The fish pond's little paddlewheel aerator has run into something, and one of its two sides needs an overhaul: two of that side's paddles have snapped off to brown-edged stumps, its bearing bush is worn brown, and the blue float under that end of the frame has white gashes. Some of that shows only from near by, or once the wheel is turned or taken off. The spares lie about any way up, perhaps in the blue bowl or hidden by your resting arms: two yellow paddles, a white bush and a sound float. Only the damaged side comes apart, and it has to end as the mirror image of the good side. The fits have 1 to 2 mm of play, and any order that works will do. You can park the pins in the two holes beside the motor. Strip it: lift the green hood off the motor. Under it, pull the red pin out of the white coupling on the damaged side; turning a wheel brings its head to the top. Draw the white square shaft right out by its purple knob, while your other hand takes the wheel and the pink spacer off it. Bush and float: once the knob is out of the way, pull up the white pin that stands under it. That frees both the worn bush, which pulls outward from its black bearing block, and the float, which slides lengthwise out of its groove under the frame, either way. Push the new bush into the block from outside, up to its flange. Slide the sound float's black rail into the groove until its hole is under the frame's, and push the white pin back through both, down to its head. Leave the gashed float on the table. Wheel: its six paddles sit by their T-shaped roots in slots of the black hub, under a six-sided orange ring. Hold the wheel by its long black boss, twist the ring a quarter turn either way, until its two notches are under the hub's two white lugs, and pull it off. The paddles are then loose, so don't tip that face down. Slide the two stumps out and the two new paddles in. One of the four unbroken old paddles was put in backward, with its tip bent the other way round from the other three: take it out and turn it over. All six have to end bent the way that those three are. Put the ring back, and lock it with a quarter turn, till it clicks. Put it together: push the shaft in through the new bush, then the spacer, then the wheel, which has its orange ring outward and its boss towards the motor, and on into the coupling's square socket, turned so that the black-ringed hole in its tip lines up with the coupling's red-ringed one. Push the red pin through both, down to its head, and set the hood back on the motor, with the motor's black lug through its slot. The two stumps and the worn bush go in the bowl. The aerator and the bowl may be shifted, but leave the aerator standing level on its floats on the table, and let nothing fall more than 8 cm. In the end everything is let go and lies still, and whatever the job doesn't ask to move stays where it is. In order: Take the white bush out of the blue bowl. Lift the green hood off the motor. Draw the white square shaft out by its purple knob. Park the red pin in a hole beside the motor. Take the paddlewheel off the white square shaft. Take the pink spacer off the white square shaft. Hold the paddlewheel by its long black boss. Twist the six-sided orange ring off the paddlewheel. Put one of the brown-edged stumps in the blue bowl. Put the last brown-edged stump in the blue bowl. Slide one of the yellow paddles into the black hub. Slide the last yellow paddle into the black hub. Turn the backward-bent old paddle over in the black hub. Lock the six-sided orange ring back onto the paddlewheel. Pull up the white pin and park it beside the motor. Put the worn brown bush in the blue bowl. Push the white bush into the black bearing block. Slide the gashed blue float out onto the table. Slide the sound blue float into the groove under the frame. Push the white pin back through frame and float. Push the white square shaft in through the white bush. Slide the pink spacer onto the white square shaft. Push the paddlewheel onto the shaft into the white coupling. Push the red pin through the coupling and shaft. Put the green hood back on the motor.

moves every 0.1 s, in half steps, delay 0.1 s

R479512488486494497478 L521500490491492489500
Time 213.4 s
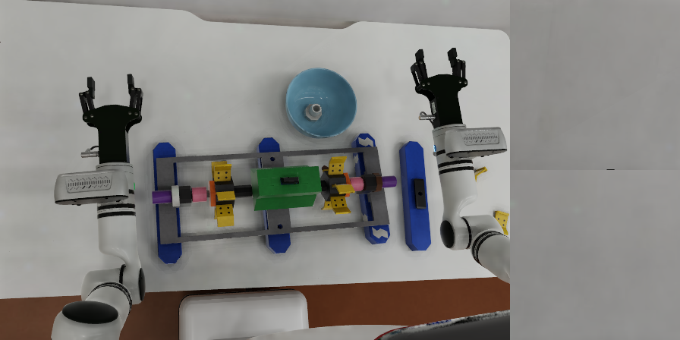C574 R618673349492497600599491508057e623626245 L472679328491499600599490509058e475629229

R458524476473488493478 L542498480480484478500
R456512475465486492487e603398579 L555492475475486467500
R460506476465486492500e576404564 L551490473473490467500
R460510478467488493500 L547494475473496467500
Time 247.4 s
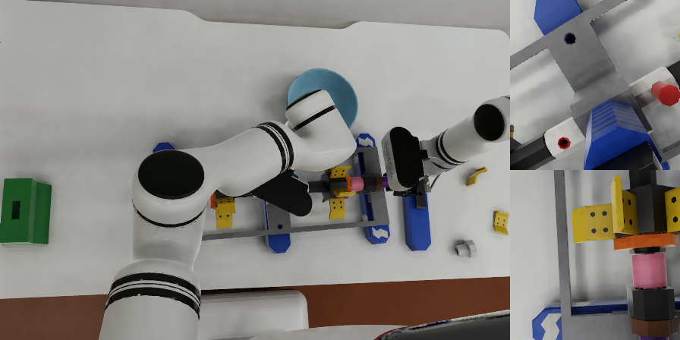C574 R606705293499600495491505599022e615573277 L547703304507598516409500542012e500603264

L498508500
L498508500
L498514500e508494503
L498516500e510496501
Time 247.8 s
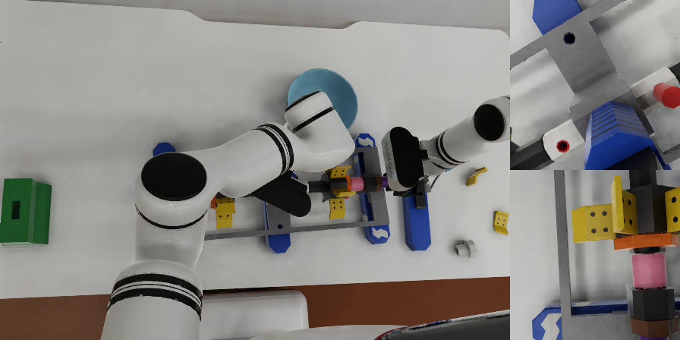C574 R606705293499600495491505599022e615573277 L547705304507598516409500543012e500604264

L500512504
L500514502
L500514500
L500514498
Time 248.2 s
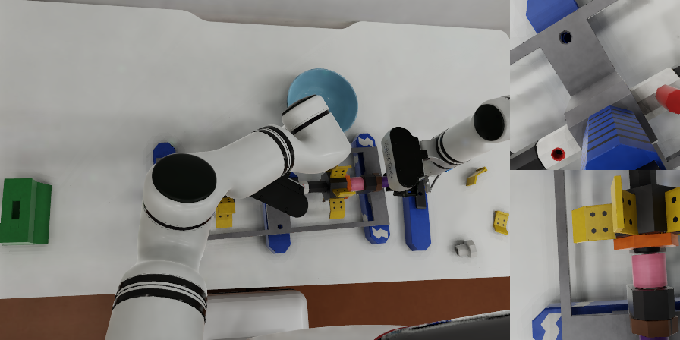C574 R606705293499600495491505599022e615573277 L547708305507598517410499543012e502604264

L500510498
L498506498
hold
hold
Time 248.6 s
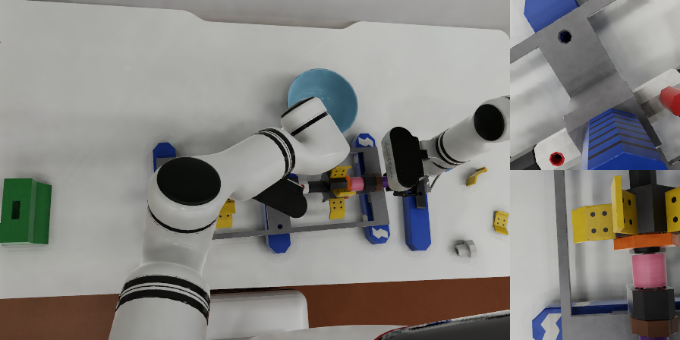C574 R606705293499600495491505599022e615573277 L547709305507598517410499543012e503605263

hold
L500502498498500500514
L500502498498500500513
L500500498500498500509
hold
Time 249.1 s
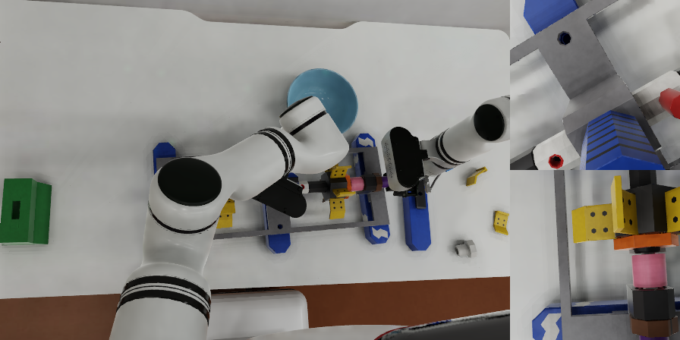C574 R606705293499600495491505599022e615573277 L547709304507598516409500542024e503605263

hold
L496500502
hold
hold
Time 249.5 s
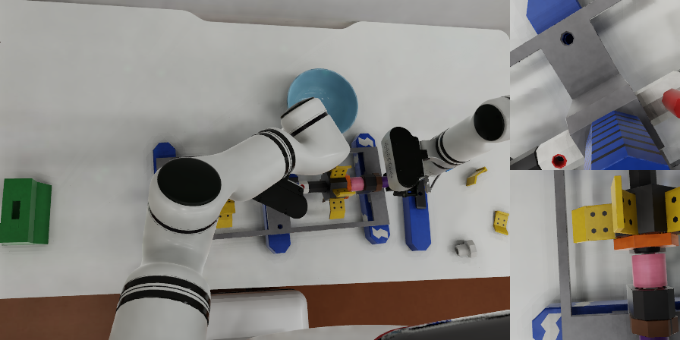C574 R606705293499600495491505599022e615573277 L547709304507598516409500542024e502604264

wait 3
L498466496
L497432490500502500500
L512422499500518498500
L531426511503530494500
L545436513503534492500
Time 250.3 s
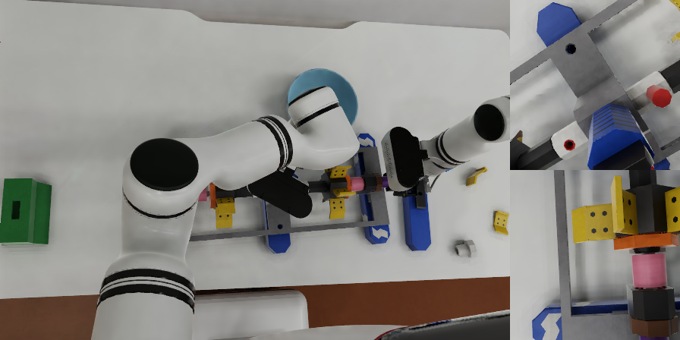C574 R606705293499600495491505599022e615573277 L549698303509598515413501549024e498599267

L547444513503536494500
L545452511503534494512
L542456506503534492512
L534464499503534492508
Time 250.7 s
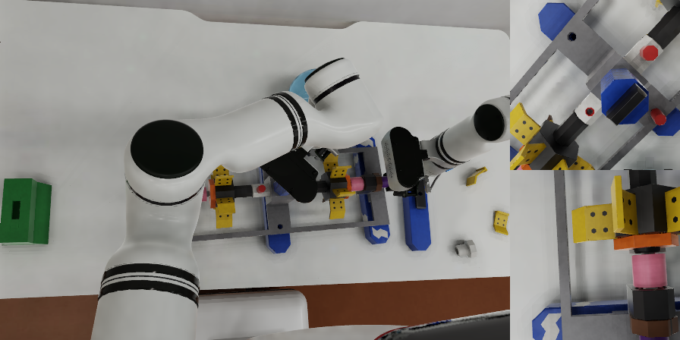C574 R606705293499600495491505599022e615573277 L558687305518598513429503571031e498594269

L531470495505534494500
L528482485505534492500
L523490476505534492500
L513504467505534492500
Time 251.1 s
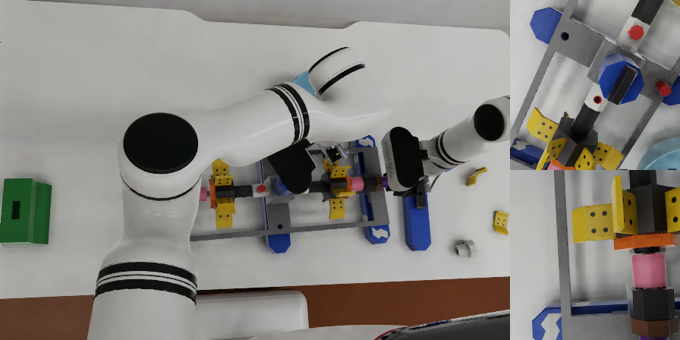C574 R606705293499600495491505599022e615573277 L563682303525596511450503586036e497592269

L508510463505534490500
L502516462505532492500
L499516468505526494500
L501514472505520494500
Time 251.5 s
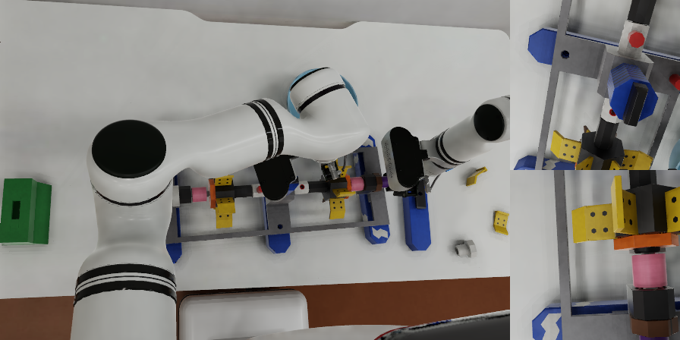C574 R606705293499600495491505599022e615573277 L565684296532594507472502596036e491595269

L502508484502510496500
L501506486502510496500
L501506486502512496500
L499508486502510498500
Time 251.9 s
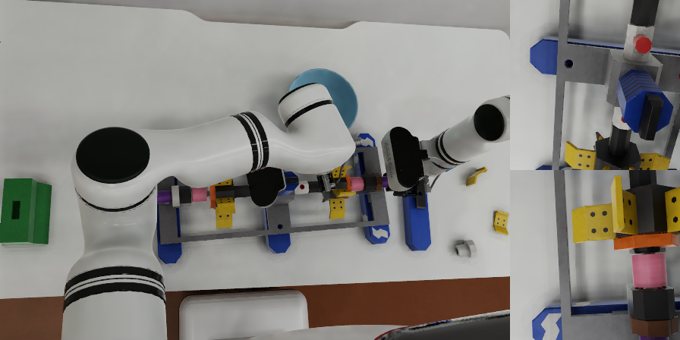C574 R606705293499600495491505599022e615573277 L565686292535593506482500598036e488597267

L501506488502510498500
L501506486502510496500e489514491
L501506486502508496500e489516491
L501506486500508498500
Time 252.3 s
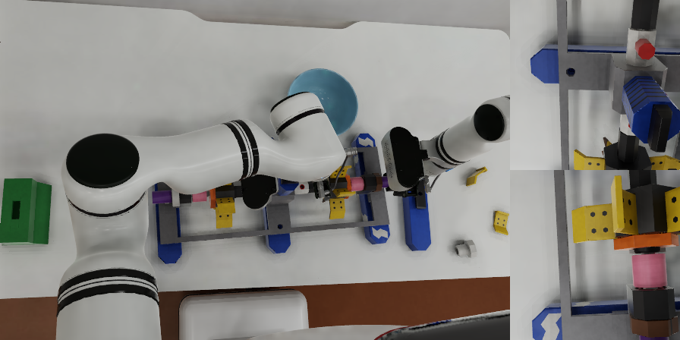C574 R606705293499600495491505599022e615573277 L564688290537593506489499599036e486599266

L505502490
L504502496
L502500498
L504500496
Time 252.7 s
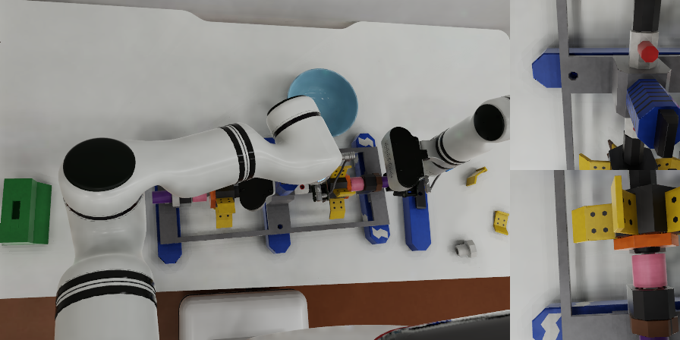C574 R606705293499600495491505599022e615573277 L564688288537593505491498600036e485600266

L504498496
L504498498
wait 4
L502528500
L504552500
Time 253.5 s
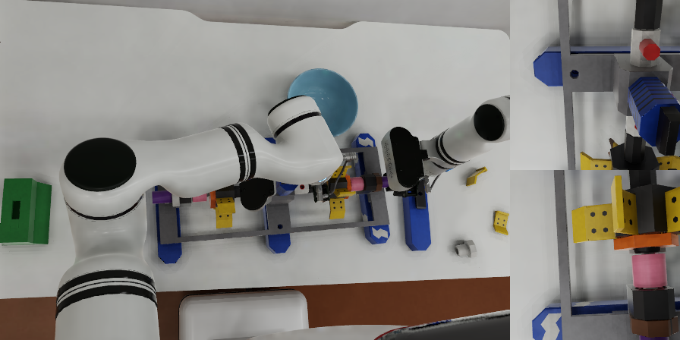C574 R606705293499600495491505599022e615573277 L565689288538592504492499600036e486600266

L502558498
L502538498500498498500
L504530498
L506528501
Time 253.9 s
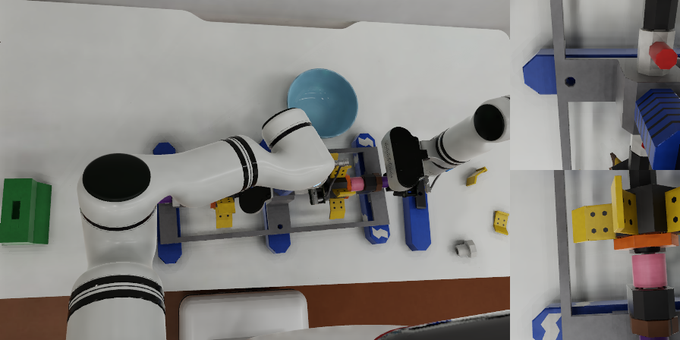C574 R606705293499600495491505599022e615573277 L566698289538592505491498600036e488605263

L508526499
L506522499
L504518498
L502514498
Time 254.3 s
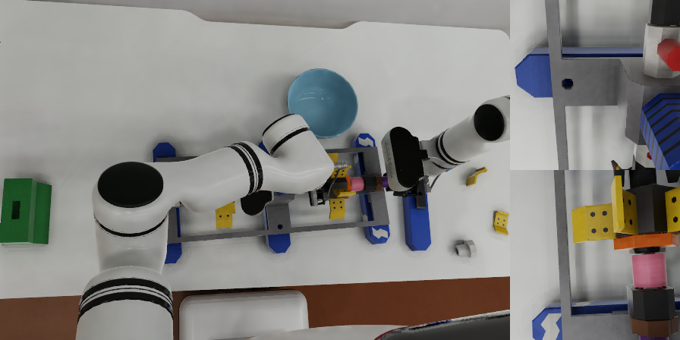C574 R606705293499600495491505599022e615573277 L567702289539592505491498600036e491607262

L502514498
L504516498
L504516498
L502510498
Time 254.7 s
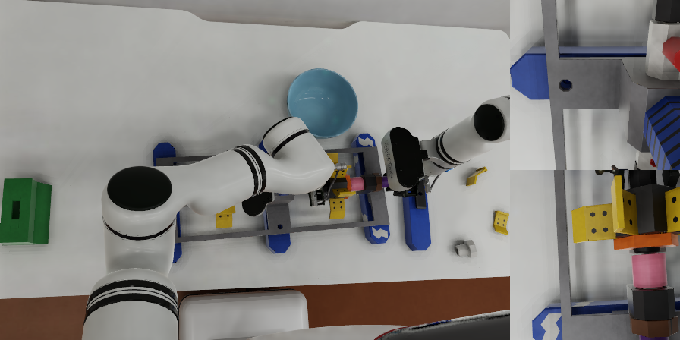C574 R606705293499600495491505599022e615573277 L568705289539592505491498600036e493608262

Le504494504
L500500500500500500465e501492506
L498498504500500500465
L498500502500500500478
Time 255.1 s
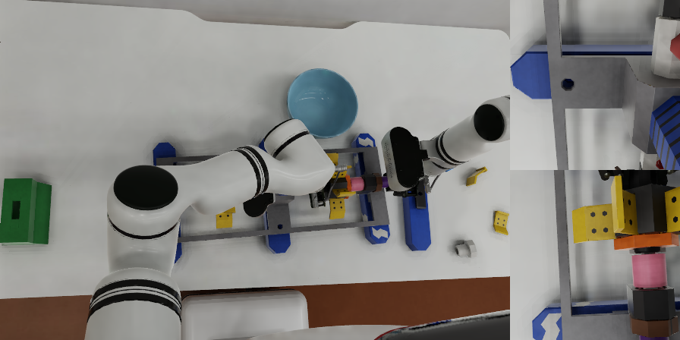C574 R606705293499600495491505599022e615573277 L569705289539592505491499600023e493608262

L498500500500500500479
L498500502500500500479
L498500500500500500479
hold
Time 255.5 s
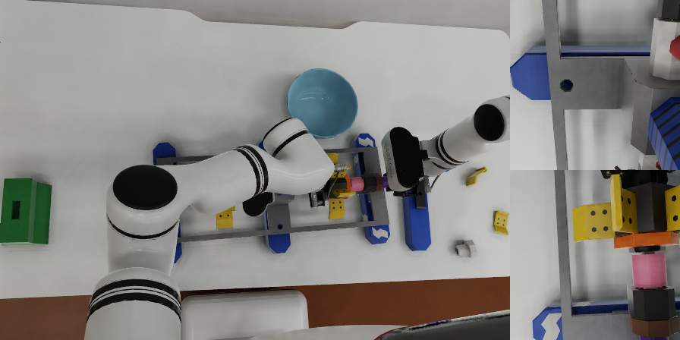C574 R606705293499600495491505599022e615573277 L568705289539592505491499600022e493608262

hold
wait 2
R522500502
R544500504
R560500504
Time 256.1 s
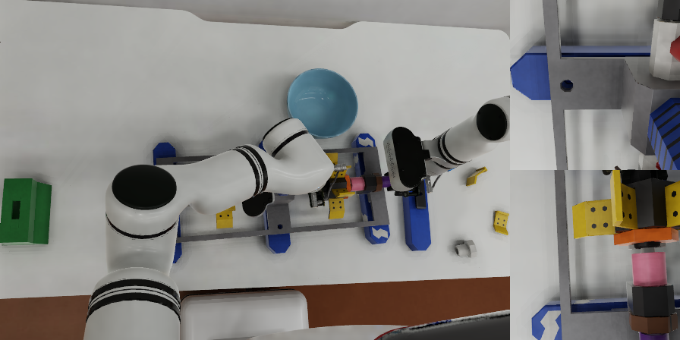C574 R608705293499600495490505599022e617573276 L568705289539592505491499600022e493608262

R560500504
R558500504
R558500504
R554500504
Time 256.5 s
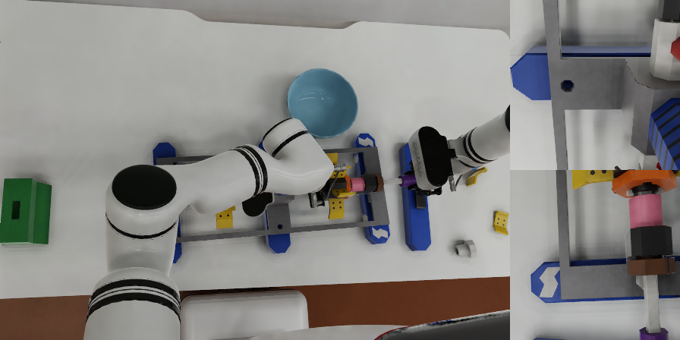C574 R619705294499600495490505599022e625574275 L568705289539592505491499600022e493608262

R548500503
R538498502
R532498501
R526500503
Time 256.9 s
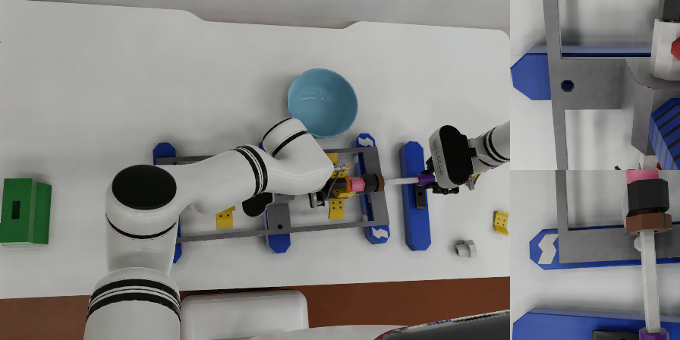C574 R627705295499600495490505599022e631575273 L568705289539592505491499600022e493608262

R522500502
R518500500
R514500499
R514500501
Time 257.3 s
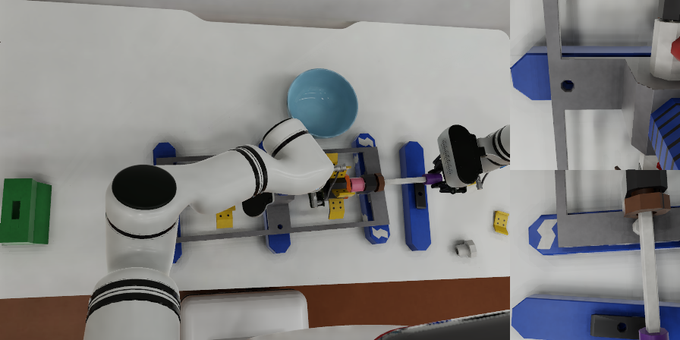C574 R631705295499600495490505599022e633576272 L568705289539592505491499600022e493608262

R516500502
R518498500
R512498499
R506500501
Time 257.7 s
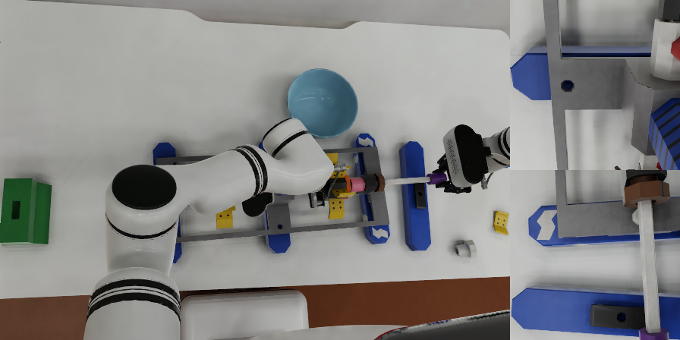C574 R633705295499600495490505599022e635576272 L568705289539592505491499600022e493608262

hold
hold
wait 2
L500482500
L500464500
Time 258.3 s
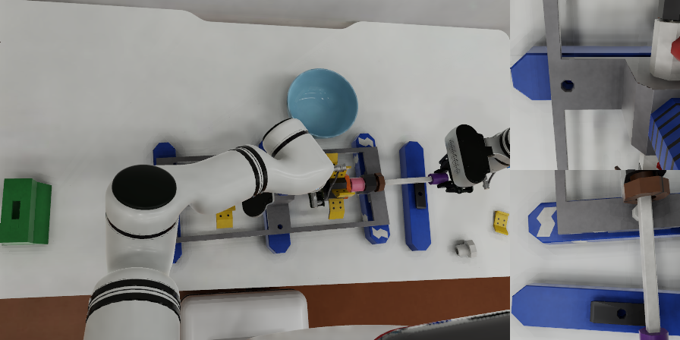C574 R634705295499600495491505599022e635576271 L568705288539592505491499600022e493607262

L500452504
L500450504
L500424504
L504400502
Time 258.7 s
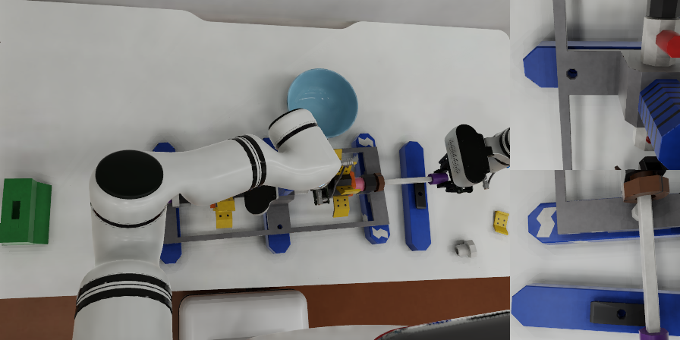C574 R634705295499600495491505599022e635576271 L568696288538592504490499600022e490602265

L493398529510508503490
L477412552517512506490
L471438567519512508490
L471460563519514508490
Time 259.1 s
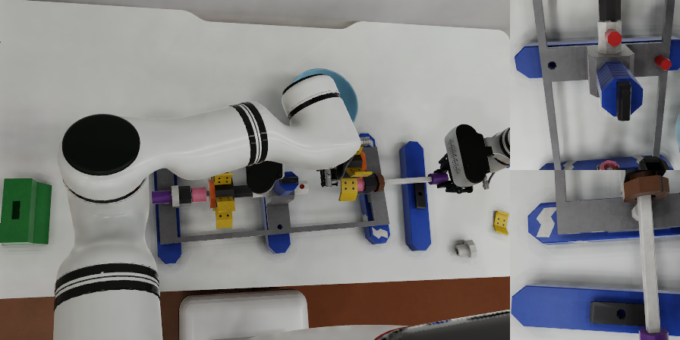C574 R634705295499600495491505599022e635576271 L565678295536593509496492600022e486592269

L471472563519512506490
L482480542512506503490
L476482542513508507490
L465480545519514510490
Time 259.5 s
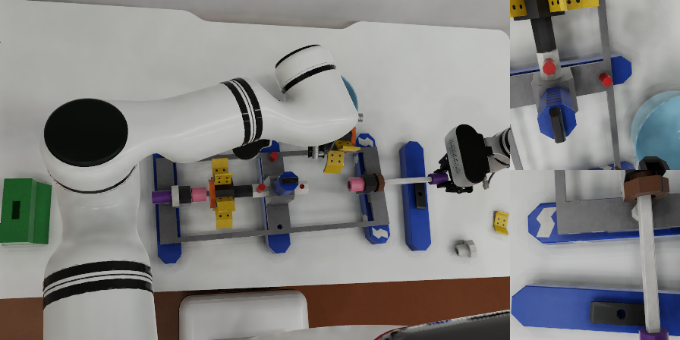C574 R634705295499600495491505599022e635576271 L559673306532593517505480598022e484587270

L461482548519512510490e484490500
L456488538519514514490
L444492533522518518490
L458496522515514514490
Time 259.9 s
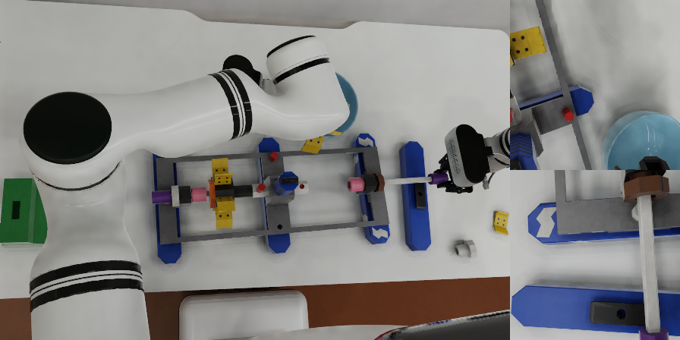C574 R634705295499600495491505599022e635576271 L550670314525593527518468593022e482584270

L454498517515512514490
L442500516520516518490
L457500512515512514490
L457502508515512514490
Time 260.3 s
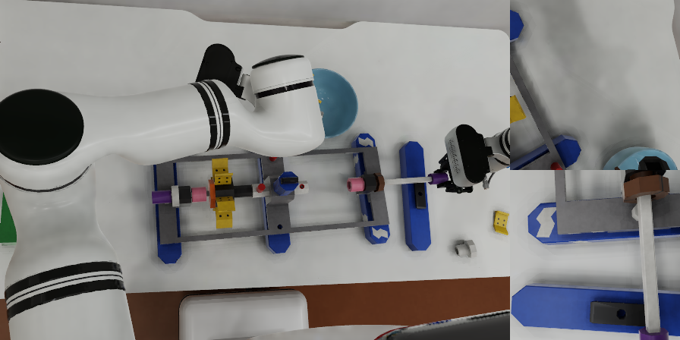C574 R634705295499600495491505599022e635576271 L539670318517591537531460586022e477582270

L443506506518516520490
L453506503513512515490
L456506501513512515490
L441508502518516520490
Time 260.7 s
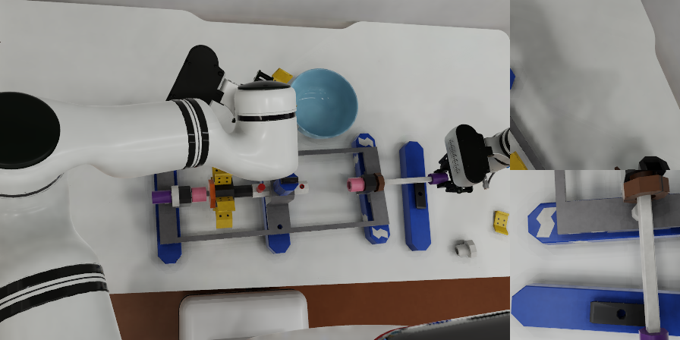C574 R634705295499600495491505599022e635576271 L528671320509588546545455577022e472582268

L452508497513512515490e475512487
L452508499513512515490
L442510500518516520490
L450510495513510515490
